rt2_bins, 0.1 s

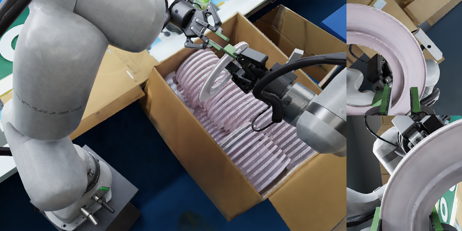R 447 146 316, 9 100 0, 1 0 -100, 50. L 502 196 281, -9 -100 0, 76 -7 64, 24. Camera 35 -7 863, 33 26 -91, 62 -78 0

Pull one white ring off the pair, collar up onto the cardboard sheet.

0 127 128 128 128 128 128 227 128 124 129 128 128 128 185
